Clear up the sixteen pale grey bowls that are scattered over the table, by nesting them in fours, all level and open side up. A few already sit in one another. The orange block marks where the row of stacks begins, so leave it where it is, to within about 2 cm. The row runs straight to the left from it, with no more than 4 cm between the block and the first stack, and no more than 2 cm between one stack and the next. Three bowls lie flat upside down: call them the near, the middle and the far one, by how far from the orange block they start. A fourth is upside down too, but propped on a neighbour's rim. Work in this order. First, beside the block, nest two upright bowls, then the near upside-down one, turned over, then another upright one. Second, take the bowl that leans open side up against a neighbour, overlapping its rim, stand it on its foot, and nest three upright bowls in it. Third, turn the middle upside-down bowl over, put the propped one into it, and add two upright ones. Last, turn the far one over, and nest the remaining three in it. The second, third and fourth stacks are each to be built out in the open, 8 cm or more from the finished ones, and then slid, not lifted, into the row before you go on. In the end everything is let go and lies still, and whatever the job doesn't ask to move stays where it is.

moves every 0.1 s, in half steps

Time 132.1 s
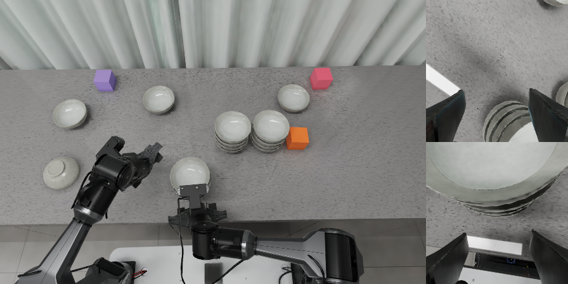C564 R488701293489587547599505514065 L455685327508590543568464564067

R515480523519498485500 L364512568493508529500
R526472518513502490500 L359512554492508527500
R527470515510504494500 L355512545491506525500
R528470517510504494500 L352512531489506522500
R528470517510504494500 L352512522490508519500
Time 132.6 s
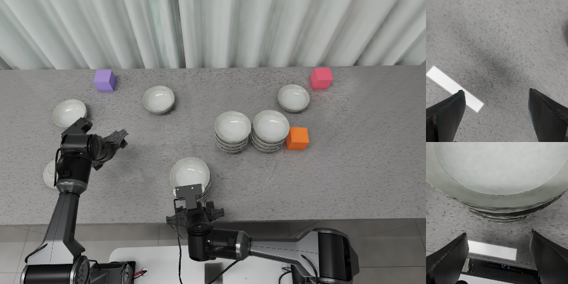C564 R488701294491586551599501516065 L424690339492592538575480563067

R524474514509504495500 L350512507489508518500
R517478509505504497500 L351512497488508516500
R509486504 L351512485487508514500
R505494502 L354514477489508513500
L366516465487508510500
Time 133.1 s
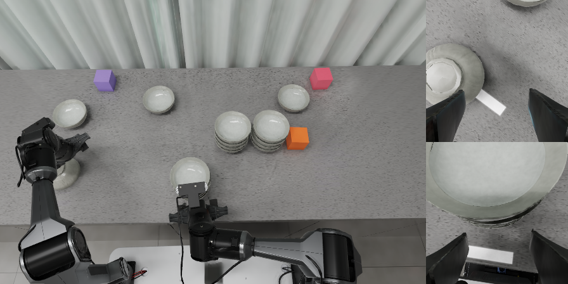C564 R490698295494584553599499514065 L391696337483594529578495562067

L377516461488506507500
L410512466493506504500
L440510472494504501500
L472498483
L490488494
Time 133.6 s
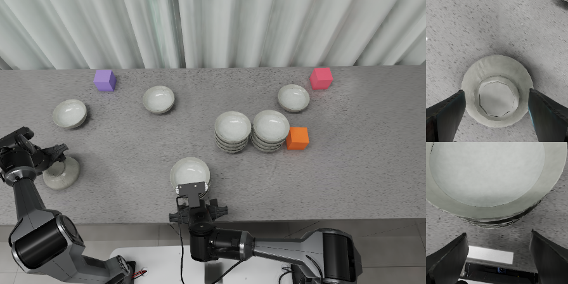C564 R490698295494584553599499514065 L375702331481596522580501560067

L499482498
L502482499
L503482498
L503482496
L504484495
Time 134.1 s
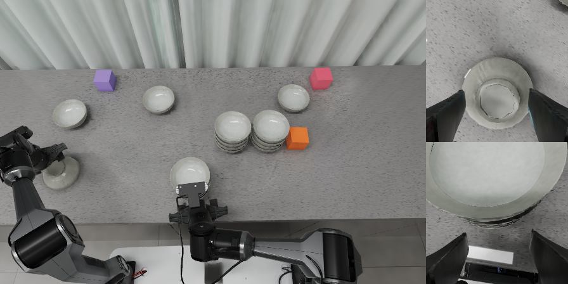C564 R490698295494584553599499514065 L375701332481595523580501560067

L504488495
L505490497
L503492498
L502496499
hold
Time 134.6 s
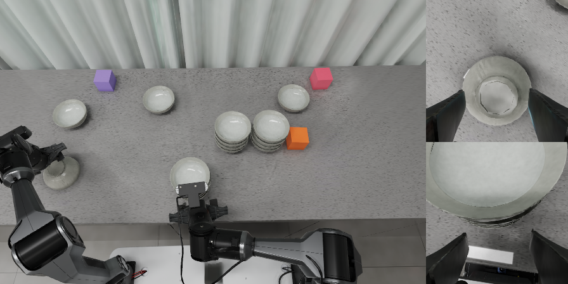C564 R490698295494584553599499514065 L375700331482595524580500560067

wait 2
R493508504498500501500
R489514509497498502500
R483520514
R479526516495498503500
R481520524495498503500
R485512534496498505500
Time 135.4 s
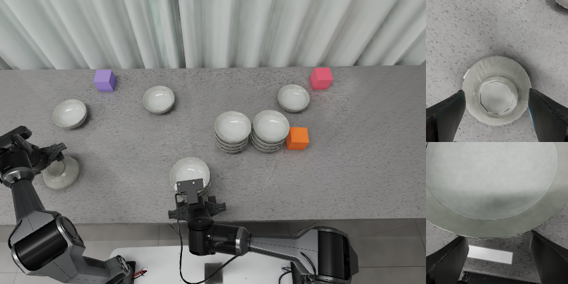C564 R489701298494585553599498515065 L375700331482595524580500560067

R488504548496500505500
R490500563497500506500
R490498572498500505500
R491496574498500505500
R489494575499500507500
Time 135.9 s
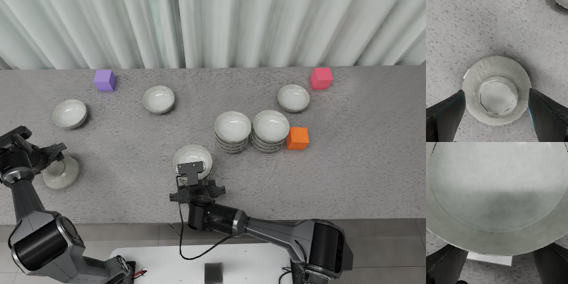C564 R489701310494585552599498515065 L375700331482595524580500560067

R488494573498498508500
R487492574499498510500
R485490575499498510500
R484488578501498511500
R481484577502498512500
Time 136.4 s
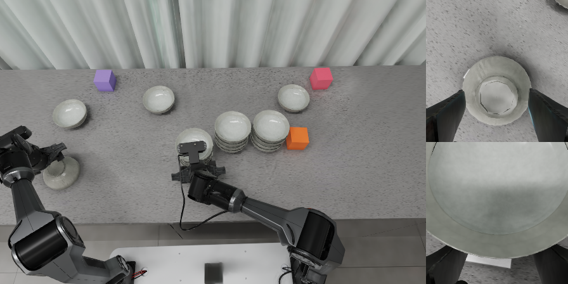C564 R490701326494586551599498515065 L375700331482595524580500560067

R482482574502498512500
R483480572502498512500
R484480557502498512500
R484480546502498515500
R484480529502498515500
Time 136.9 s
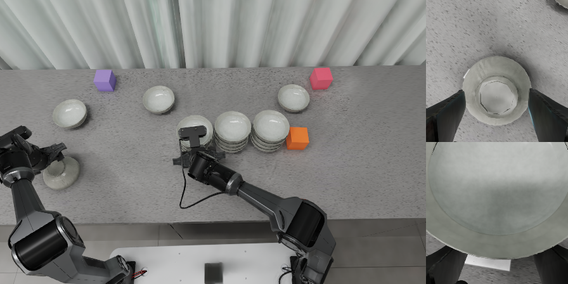C564 R490701337494586551599498516065 L375700331482595524580500560067

R483480519503498514500
R489488497501500511500
R495494480501500506500
R494494481
R493492488501500506500
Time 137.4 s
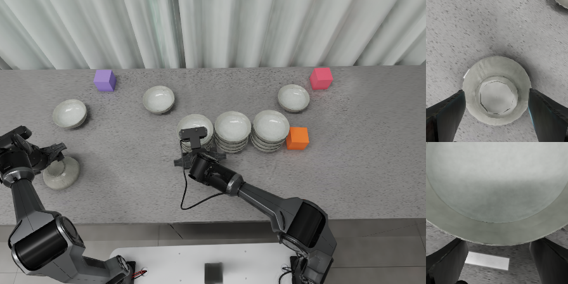C564 R491702336495586551599497516065 L375700331482595524580500560067

R491488496500500509500
R491482500501502511500
R491482500501502511500
R491484500501500511500
R491484500500500509500
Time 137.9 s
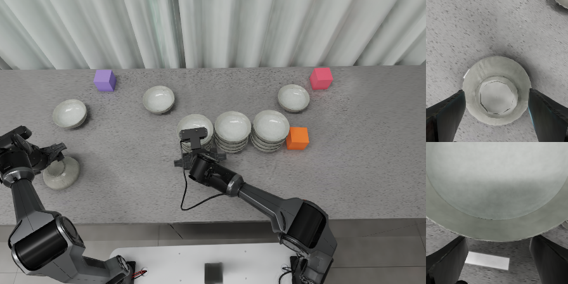C564 R491702335495586551599497516065 L375700331482595524580500560067

R491488500502500508500
R492492498501500506500
R493494499
hold
hold
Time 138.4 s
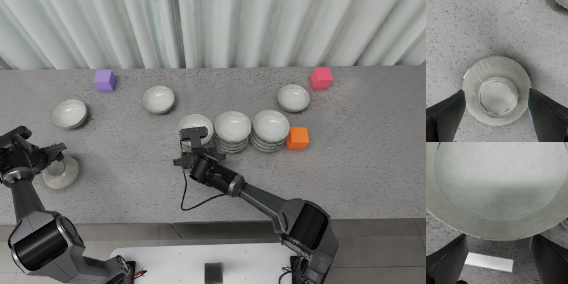C564 R490700336492585552599500515065 L375700331482595524580500560067

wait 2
R506492485495504503500 L500516500
R514484472491508508500 L500534500
R534482454472528527500 L500542500499500498500
R551484439455548542500 L499540503
R555484430441562554500 L499526503
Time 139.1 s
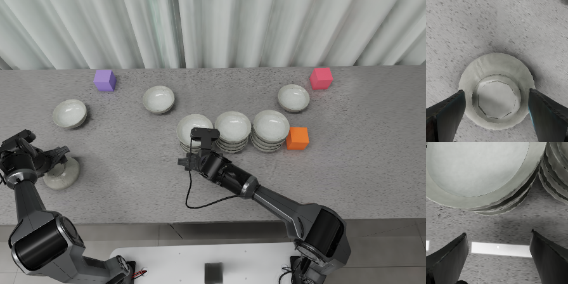C564 R494695328484590541598519497065 L376704331482595524580500560067

R554482428434570562500 L497518504
R538476426430570567500 L497514504
R525468426428570568500 L499512503
R511454430427568571500 L499512503
R504446434428566572500 L499512503
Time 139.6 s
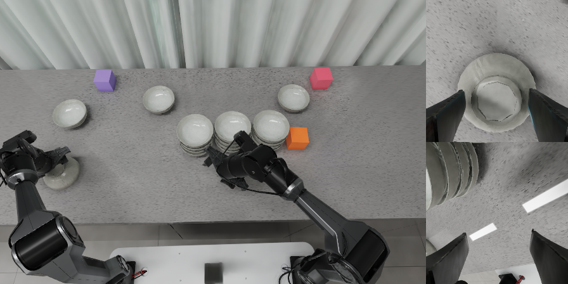C564 R503686317459589519569544443065 L376705331482595524580500560067

R496434440428564575500 L499510503
R488424447425560579500 L498506501
R487412457426556581500
R487402464426554585500
R489392472426550588500
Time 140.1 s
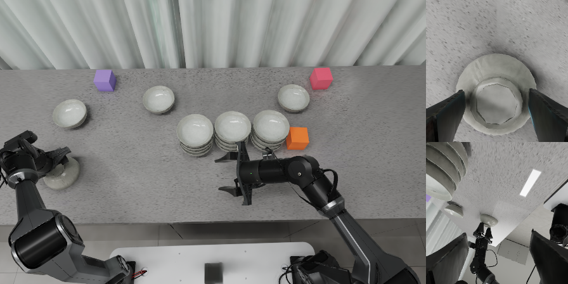C564 R507667309422561514506530405065 L375706331483596524580500560067

R493386479428546591500
R498382488430540592500
R502382495435534592500
R496404505446524576500
R492426511457516563500
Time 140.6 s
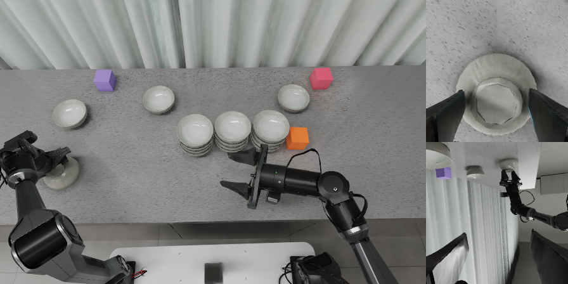C564 R511648305406522525472491404065 L375706331483596524580500560067

R488454516471506542500
R487474514477502529500
R487484514482498521500
R486488512483496519500
R485488511485496518500
